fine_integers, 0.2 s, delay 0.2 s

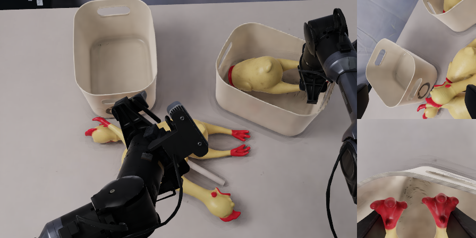R 453 -301 113, 16 -18 -97, -96 20 -19, 55. L 272 37 302, 77 -14 -62, -60 -48 -64, 99. Camera -20 16 971, 41 -2 -91, -5 -100 0
45344,-30108,11274,-19387,24296,-3783,5469,27211,3727,30189,-21687,13708,-11448,9853

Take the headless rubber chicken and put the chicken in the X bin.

45188,-29848,10022,-19754,24445,-3649,1416,27237,3736,30173,-21676,13720,-11446,9956
